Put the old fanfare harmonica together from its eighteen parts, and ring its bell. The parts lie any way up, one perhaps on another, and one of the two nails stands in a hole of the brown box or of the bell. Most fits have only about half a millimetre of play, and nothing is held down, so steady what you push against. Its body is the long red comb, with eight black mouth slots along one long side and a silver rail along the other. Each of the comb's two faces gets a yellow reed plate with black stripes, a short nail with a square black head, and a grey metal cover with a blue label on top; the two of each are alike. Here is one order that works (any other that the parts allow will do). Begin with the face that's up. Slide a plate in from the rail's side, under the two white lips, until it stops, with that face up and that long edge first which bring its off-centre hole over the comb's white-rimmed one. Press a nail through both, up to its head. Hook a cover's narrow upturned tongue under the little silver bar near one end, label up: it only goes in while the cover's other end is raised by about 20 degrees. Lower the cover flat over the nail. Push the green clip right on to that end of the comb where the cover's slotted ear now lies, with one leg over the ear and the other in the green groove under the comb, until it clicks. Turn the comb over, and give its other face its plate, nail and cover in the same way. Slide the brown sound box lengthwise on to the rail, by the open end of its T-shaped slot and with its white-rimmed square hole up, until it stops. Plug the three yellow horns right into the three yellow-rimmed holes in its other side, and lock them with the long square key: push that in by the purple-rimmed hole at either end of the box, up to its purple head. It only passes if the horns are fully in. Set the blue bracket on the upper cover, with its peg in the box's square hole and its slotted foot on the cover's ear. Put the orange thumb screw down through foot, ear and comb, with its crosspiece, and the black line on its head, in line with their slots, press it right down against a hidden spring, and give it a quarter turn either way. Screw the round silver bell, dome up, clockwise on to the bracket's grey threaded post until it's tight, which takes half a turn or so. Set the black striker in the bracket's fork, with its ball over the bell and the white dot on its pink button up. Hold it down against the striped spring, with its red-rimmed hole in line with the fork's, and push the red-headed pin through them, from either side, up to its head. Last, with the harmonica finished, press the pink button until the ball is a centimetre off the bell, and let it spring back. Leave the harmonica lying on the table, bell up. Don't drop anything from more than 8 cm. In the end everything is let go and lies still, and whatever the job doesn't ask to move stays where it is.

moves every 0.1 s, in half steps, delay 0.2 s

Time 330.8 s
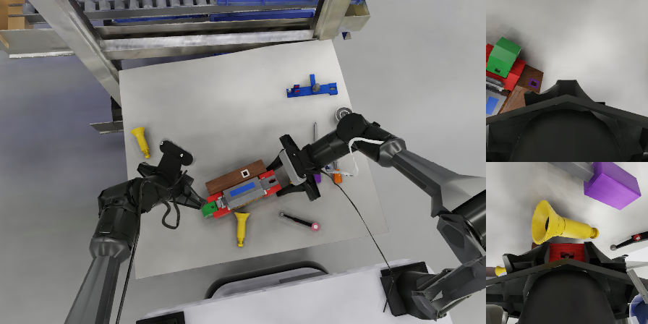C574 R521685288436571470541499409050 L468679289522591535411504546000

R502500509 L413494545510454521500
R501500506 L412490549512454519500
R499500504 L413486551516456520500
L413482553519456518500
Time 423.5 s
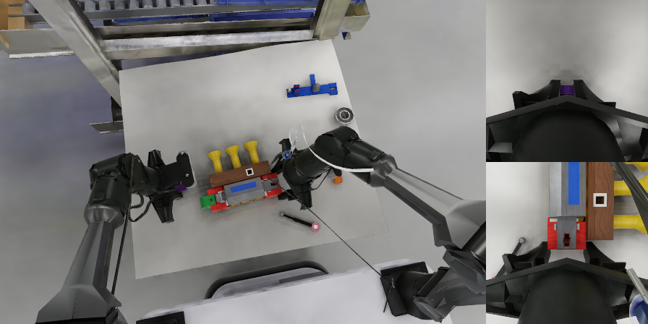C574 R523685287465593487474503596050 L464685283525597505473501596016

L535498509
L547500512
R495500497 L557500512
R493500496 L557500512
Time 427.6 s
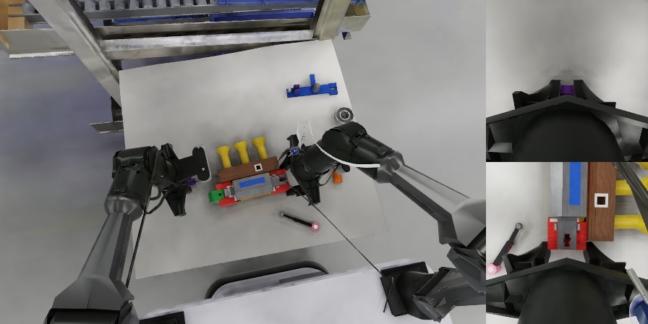C574 R528685290468594488474503597050 L468686286518598505474500597016

L489500496
L488498497
L488498497
L488500497
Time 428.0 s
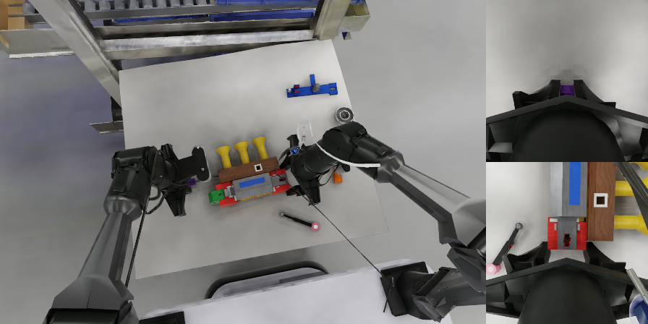C574 R528685290467594488474503596050 L468686286519598505474500597016

L488498497
L488498497
L490498498
L492498498
L494498499
L494498499
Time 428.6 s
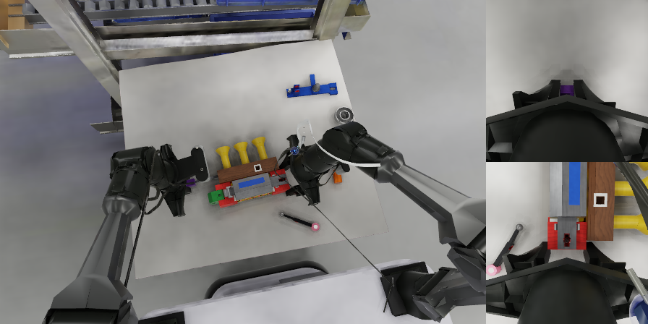C574 R528685289467593488474503597050 L468686286520598505474501597016

L496498499
hold
hold
hold
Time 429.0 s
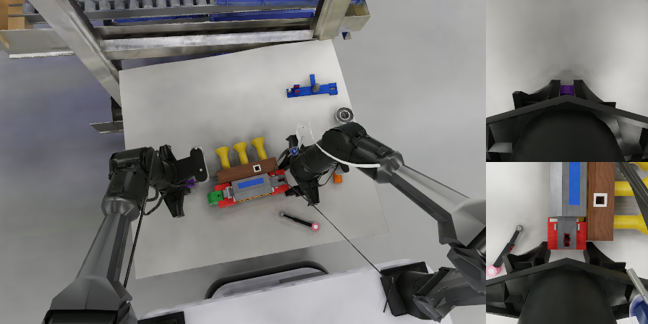C574 R528685289467593488474503596050 L468686285520598504474501597016

L503500503500500500520
L510500502500500498520
L510500502500500498516
L508500502
L506500501
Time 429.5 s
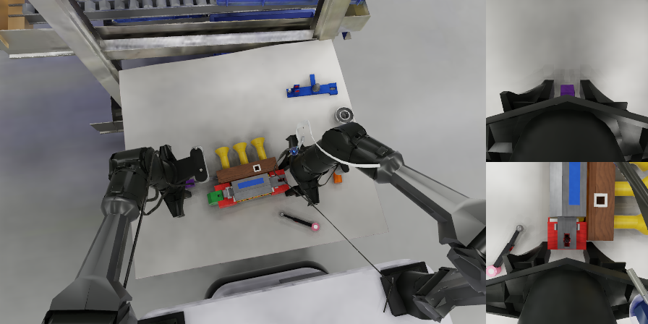C574 R528685289467593488474503596050 L468686286520598505474501597034

L503502503
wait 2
L500490502
L496478501
L492470500
L491466496
L486456507506498501500
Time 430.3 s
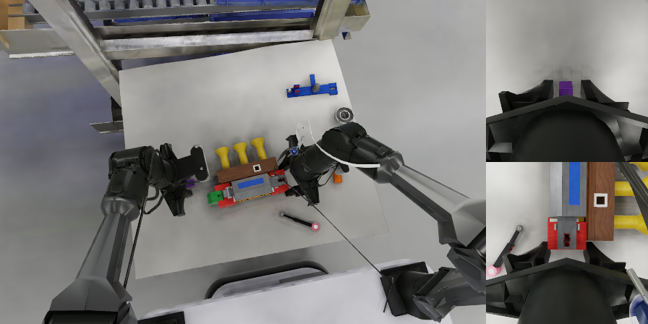C574 R528685289467593488474503596050 L468684286521598506474500597035

L480446518510496502500
L482436547519492496500
L487430569523488489500
L508444577521490480500
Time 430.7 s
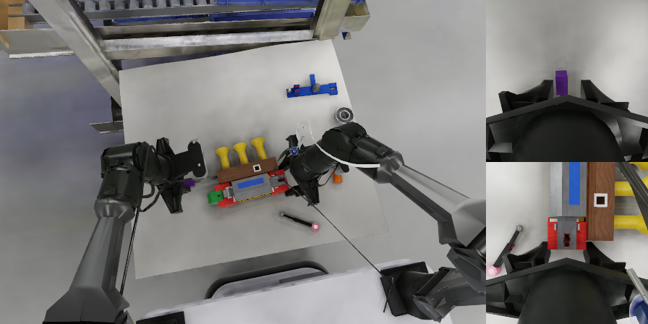C574 R528685289467593488474503596050 L468676290521597511474495596035

L530464578516496473500
L543480577513500470500
L531490554509500477500
L538494551507500477500
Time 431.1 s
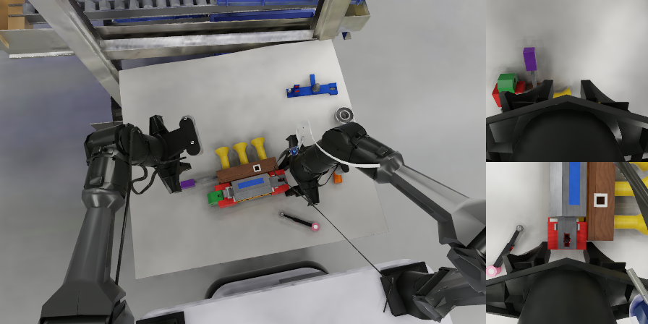C574 R528685289467593488474503596050 L471669302532592521470489595035

L548496555507502475500
L562498564508504471500
L551496550507504477500
L558498545507504479500
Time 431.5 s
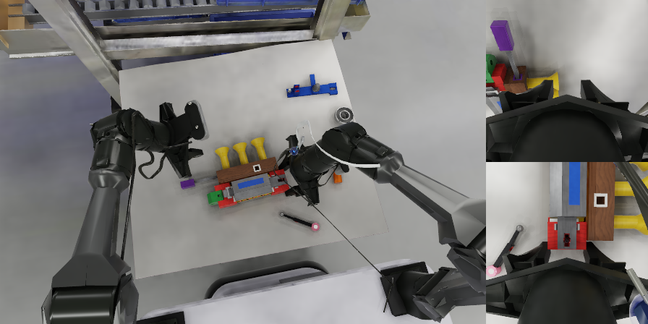C574 R528685289467593488474503596050 L477671310543587522469491595035

L568498545507506477500
L579502550506508473500
L563496538507506477500
L565498530505506478500
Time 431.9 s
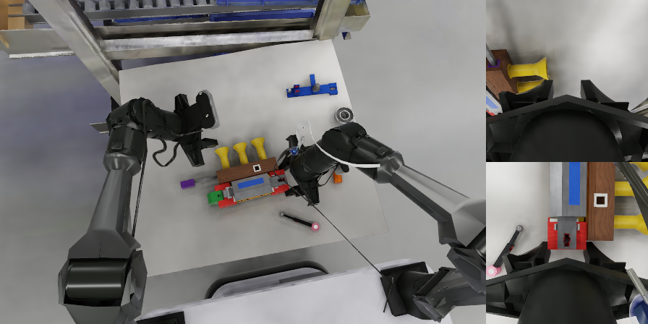C574 R528685289467593488474503596050 L487675316553582520472494596035

L570500527505506478500
L574500526503506478500
L563496520504506480500
L554490516504504482500
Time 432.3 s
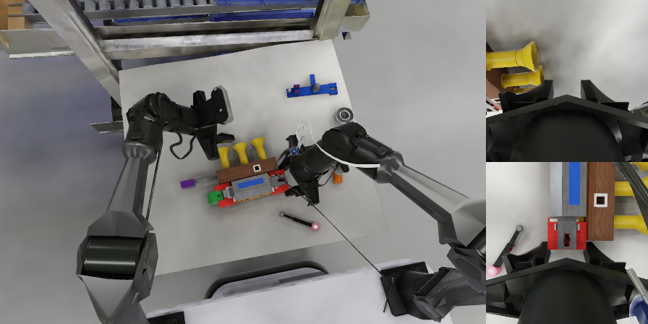C574 R528685289467593488474503596050 L496680320560578517476497597035

L547484512505504485500
L543482511505504487500
L535480508504502489500
L531476507503502488500
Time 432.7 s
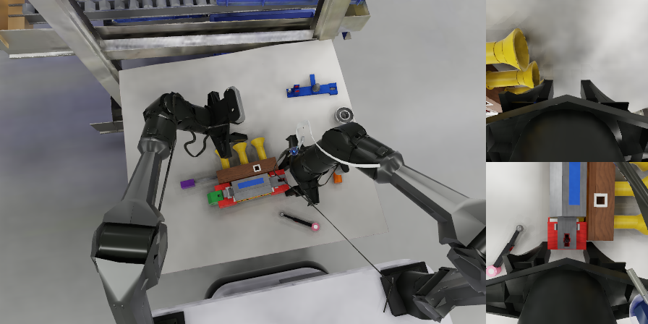C574 R528685289467593488474503596050 L503684322564575515478499598035

L527474506504502489500
L528474504504502489500
L528474502502502490500
L529476500502504490500
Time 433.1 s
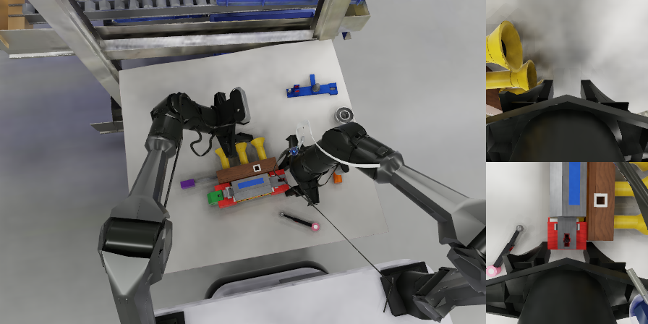C574 R528685289467593488474503596050 L506685322566574514479500598035

L529476498502504490500
L523474497502502490500
L522472494502502492500
L520472494502502492500
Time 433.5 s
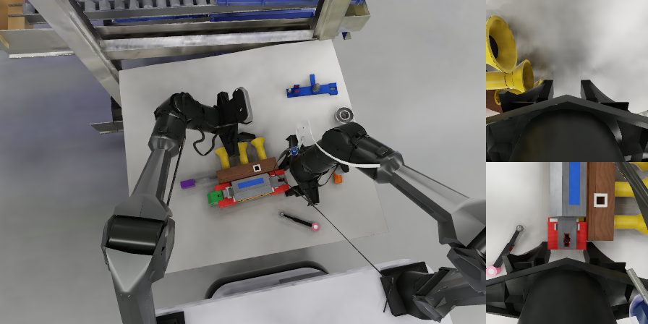C574 R528685289467593488474503596050 L507686323567573514480500598035

L520472494502502492500
L520472494502502492500
L520472494502502492500
L516474493500502492500
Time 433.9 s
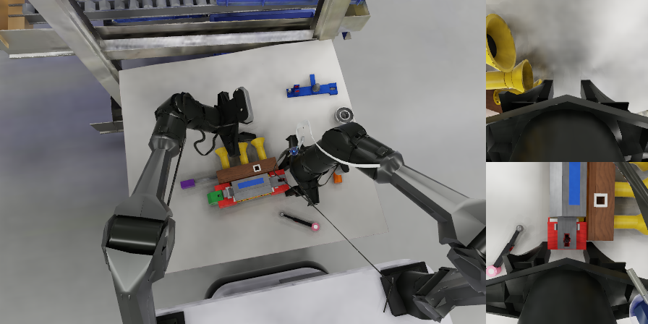C574 R528685289467593488474503596050 L507686323567573514479499598035

L514478493499502494500
L509482494
L500488498
L496494499
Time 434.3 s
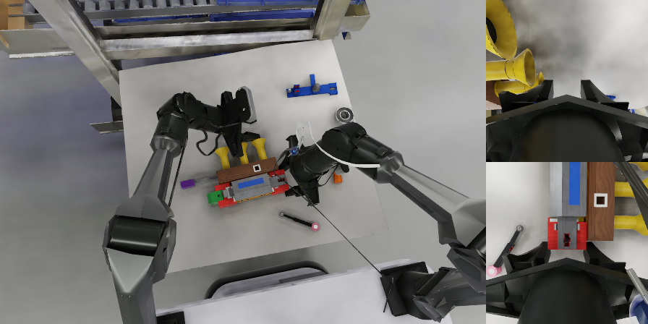C574 R528685289467593488474503597050 L510684322569571514480500598035

L498496500
hold
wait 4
L480476518502496500466
L463454537504490501466
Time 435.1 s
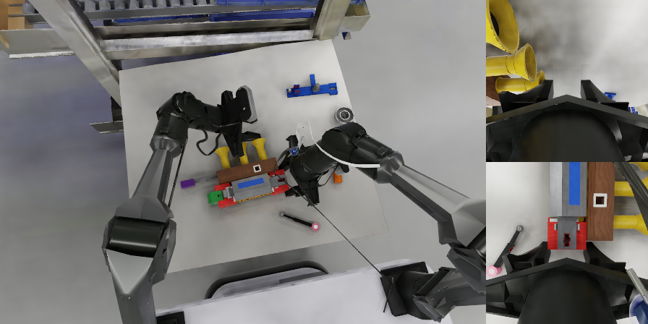C574 R528685289467593488474503597050 L510683322569571514481500598035

L438456534503484503480
L411476524501478504500
L397492511499474506500
L421500508501480504500
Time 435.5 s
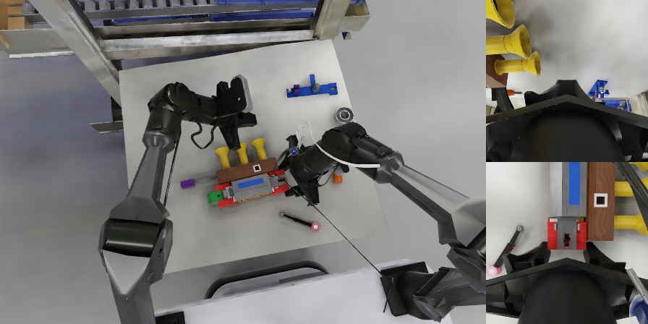C574 R528685289467593488474503597050 L505675325570570517477500597000

L425506498499480504500
L420510491499480504500
L409510487497478503500
L423510496499482504500
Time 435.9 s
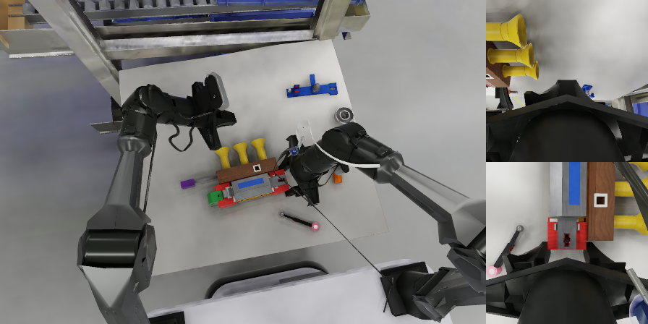C574 R528685289467593488474503597050 L493673322568571521468502595000

L427512488500480502500
L425516476498480502500
L417518466496478501500
L432518481498482502500
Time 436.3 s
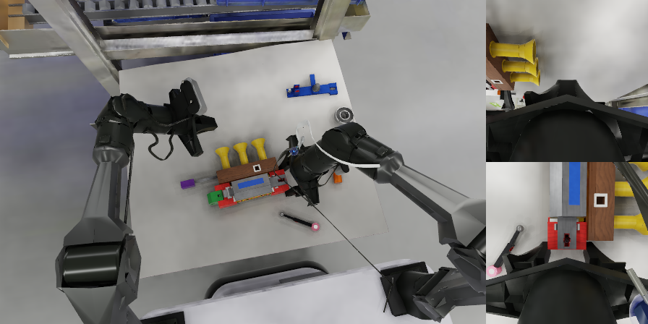C574 R528685289467593488474503597050 L482672318566571525460504592000

L436522474496482501500
L436526464494480499500
L429530450492478498500
L442528465494482501500
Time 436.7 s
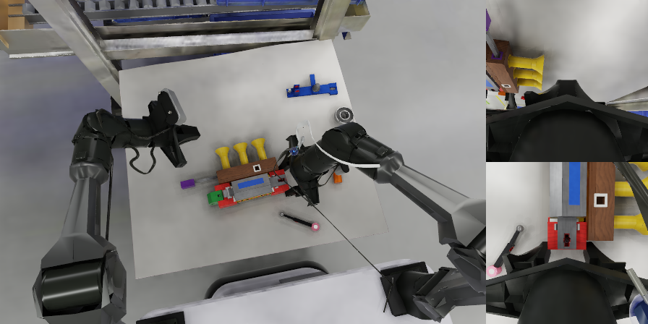C574 R528685289467593488474503597050 L473671312564571529453507588000

L447532460494482501500
L450536448492482498500
L446542435491480496500
L455538452492484498500
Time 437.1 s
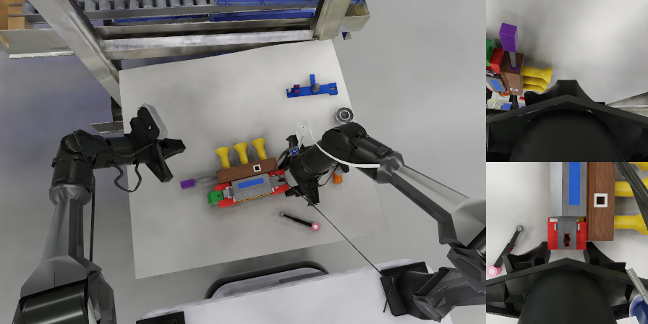C574 R528685289467593488474503597050 L465671303562571533445510583000

L465542452492484498500
L472546447491484496500
L475548444489484496500
L478546450489486496500
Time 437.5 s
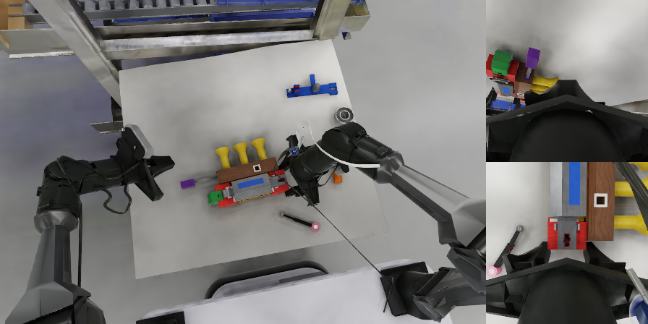C574 R528685289467593488474503597050 L460673294561570537438512578000

L482544461490488498500
L492546472490492498500
L500548482492494498500
L503548486492496498500
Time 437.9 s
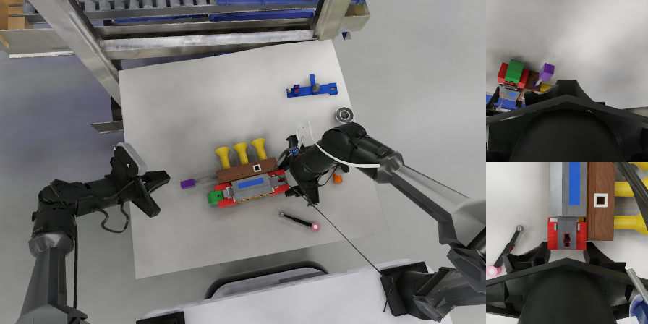C574 R528685289467593488474503597050 L458675288559570540433515573000

L505548487492498498500
L507548487490498498500
L507548485490498498500
L509548486490500498500
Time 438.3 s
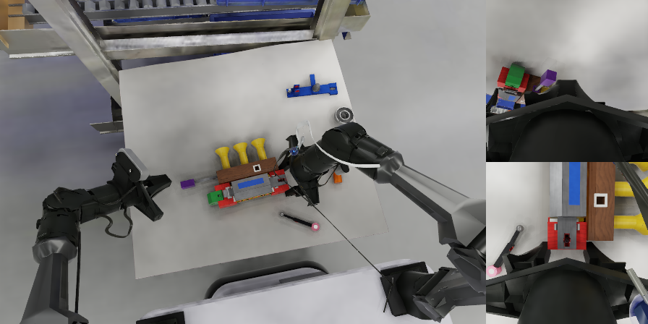C574 R528685289467593488474503597050 L459678287558570541432515571000

L507542485490502498500
L504538489490502498500
L503536488490502498500
L503536488490502498500
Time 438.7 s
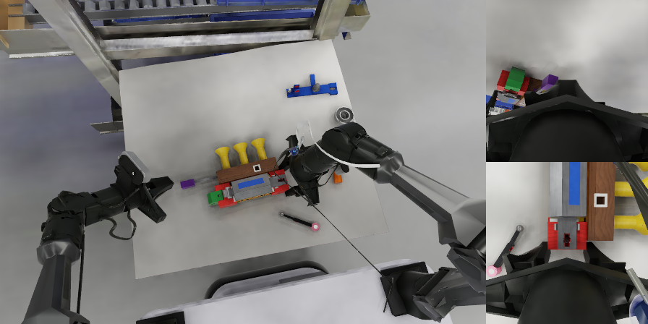C574 R528685289467593488474503597050 L460679286558570542431515571000

L503536488490502498500
L503536488490502498500
L502532490492502498500
L502522492494502499500
L501512496
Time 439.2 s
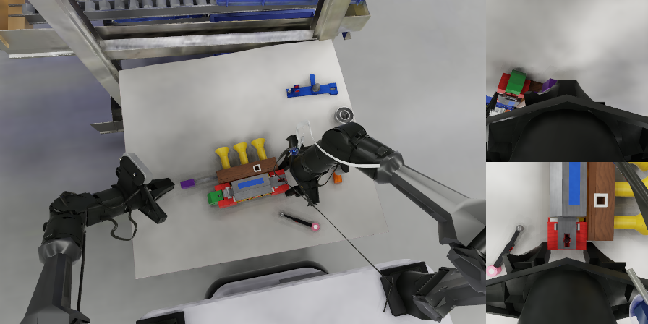C574 R528685289467593488474503597050 L460682286559570540431517570000

L500504498
hold
hold
hold
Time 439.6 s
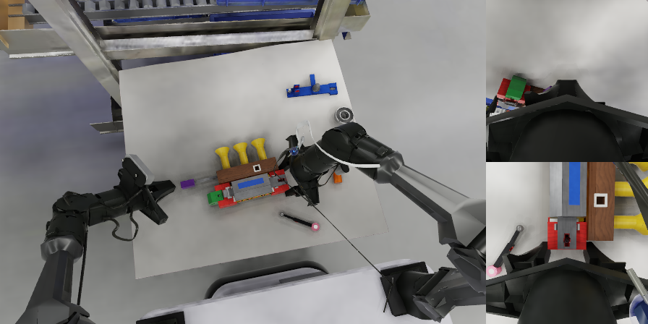C574 R528685289467593488474503597050 L460683285559571539431518571000

L507496504500498500500
L513492507
L517494508
L517496508
L515494507
L515494507
L515494505
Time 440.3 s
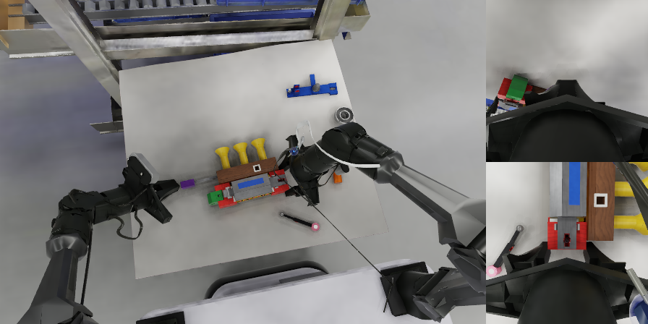C574 R528685289467593488474503597050 L463684286559571538432518571000

L519492506
L520496502
L518500500500500498500
L513500499
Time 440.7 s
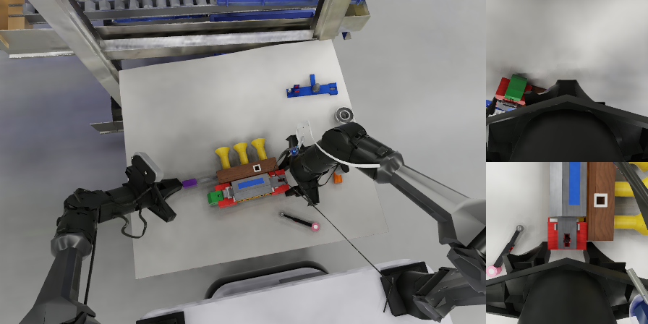C574 R528685289467593488474503597050 L464684287558571539431518570000

L508496500
L506494501
L506494501
L506494501
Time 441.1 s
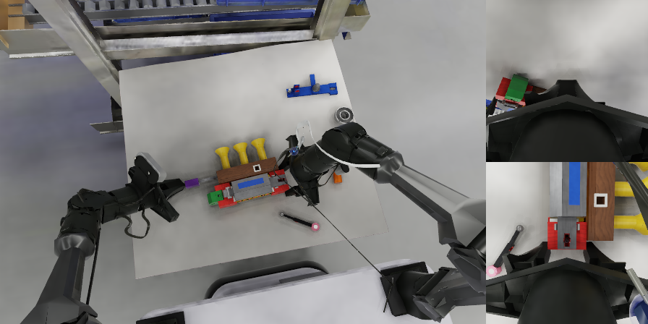C574 R528685289467593488474503597050 L465685286558571539431518570000

L506494501
L506496501
L504496501
L502496500
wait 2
